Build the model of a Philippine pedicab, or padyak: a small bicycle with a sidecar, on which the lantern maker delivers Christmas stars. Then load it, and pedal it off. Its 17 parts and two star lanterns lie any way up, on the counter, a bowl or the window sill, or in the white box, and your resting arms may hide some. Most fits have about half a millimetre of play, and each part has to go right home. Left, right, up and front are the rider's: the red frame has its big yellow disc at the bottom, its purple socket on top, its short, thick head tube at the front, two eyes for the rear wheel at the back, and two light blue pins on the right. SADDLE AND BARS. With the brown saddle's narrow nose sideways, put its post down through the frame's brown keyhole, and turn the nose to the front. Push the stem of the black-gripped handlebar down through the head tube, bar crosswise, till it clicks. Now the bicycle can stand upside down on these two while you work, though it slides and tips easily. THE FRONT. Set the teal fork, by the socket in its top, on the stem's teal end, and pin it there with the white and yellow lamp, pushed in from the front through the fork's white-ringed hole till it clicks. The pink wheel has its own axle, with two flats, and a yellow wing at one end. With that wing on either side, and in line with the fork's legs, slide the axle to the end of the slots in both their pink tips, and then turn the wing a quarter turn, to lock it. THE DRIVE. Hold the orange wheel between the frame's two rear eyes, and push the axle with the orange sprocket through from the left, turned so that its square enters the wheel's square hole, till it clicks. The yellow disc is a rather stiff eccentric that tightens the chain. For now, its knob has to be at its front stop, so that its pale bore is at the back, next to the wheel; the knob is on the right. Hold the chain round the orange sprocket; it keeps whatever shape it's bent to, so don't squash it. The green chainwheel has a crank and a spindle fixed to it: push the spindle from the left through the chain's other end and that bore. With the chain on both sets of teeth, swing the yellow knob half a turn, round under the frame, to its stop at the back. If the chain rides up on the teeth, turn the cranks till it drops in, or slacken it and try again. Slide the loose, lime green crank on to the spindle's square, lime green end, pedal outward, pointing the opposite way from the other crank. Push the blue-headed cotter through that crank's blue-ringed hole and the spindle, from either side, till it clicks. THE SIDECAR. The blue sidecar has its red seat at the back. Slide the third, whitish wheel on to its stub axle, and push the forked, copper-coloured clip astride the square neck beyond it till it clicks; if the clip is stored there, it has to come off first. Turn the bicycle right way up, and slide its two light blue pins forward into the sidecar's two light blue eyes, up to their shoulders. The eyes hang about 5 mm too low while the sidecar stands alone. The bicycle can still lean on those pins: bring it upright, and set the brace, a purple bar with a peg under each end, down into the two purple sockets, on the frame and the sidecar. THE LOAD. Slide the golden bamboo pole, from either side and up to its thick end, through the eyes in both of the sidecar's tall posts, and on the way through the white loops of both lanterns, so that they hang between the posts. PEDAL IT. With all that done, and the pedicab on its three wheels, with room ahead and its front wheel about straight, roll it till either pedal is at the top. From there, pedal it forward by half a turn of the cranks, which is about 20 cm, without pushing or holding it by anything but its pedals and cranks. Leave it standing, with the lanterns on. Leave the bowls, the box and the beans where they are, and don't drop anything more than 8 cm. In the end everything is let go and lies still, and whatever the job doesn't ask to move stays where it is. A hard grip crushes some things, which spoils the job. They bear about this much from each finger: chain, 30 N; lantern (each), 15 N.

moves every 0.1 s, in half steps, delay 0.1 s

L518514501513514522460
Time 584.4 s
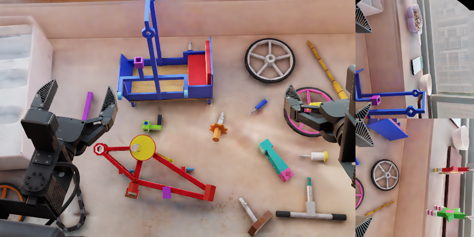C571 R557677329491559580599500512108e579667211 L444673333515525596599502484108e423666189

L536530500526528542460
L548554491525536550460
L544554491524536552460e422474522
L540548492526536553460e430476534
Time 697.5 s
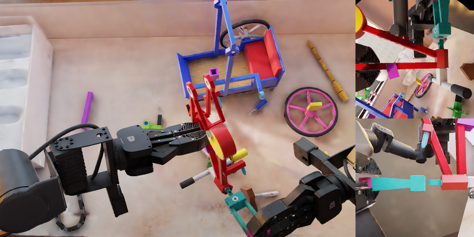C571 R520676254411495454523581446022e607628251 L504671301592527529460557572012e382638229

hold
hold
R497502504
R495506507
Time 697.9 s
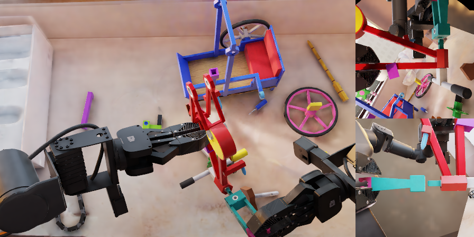C571 R520676255411495454524581446022e606627252 L504671301592527529460557572012e382638229

R495506509
R495506509
R495506509e489486521
R495506509e488482524
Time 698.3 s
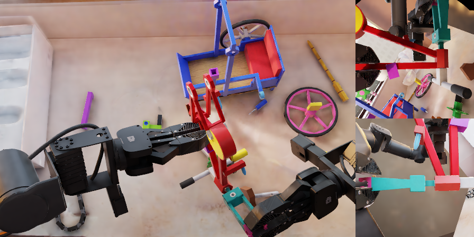C571 R519678257411495454523581446022e604628254 L504671301592527529460557572012e382638229

R497506508
R495506509
R494508511
R495506509e489486519
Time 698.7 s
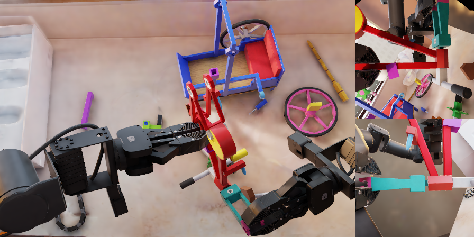C571 R518679258412495454524581446022e602626258 L504671301592527529460557572012e382638229

R497502504e494484515
hold
hold
hold
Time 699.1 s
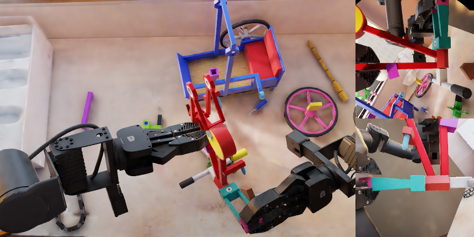C571 R518680259412495454524581446022e601625260 L504671302592528529460557572012e382638229

hold
R500500500500500500514
R500500502500502500512
R500500502500502500510
hold
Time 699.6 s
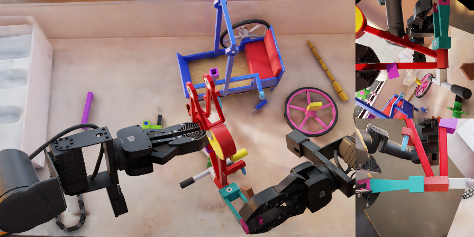C571 R518680259411495454523581446031e601625260 L504671301592527529460557572012e382638229

hold
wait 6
R524502512
R549502524
R555506539508496499500
